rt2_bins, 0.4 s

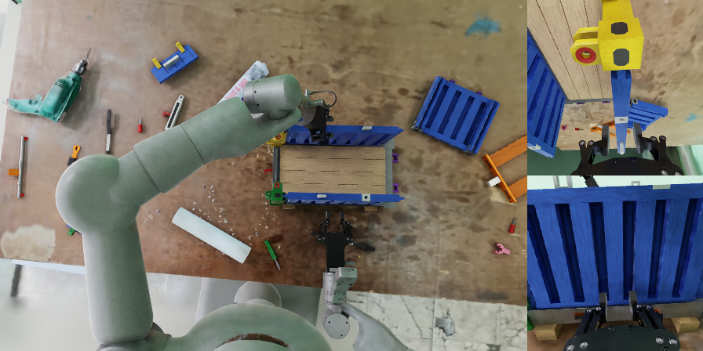R 312 -142 84, 99 14 0, 14 -99 1, 28. L 504 -73 226, 6 -49 -87, 99 14 -1, 31. Camera 265 32 1150, 12 2 -99, 16 -99 0

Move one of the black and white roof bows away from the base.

0 122 132 130 104 142 173 177 128 128 128 128 128 128 141
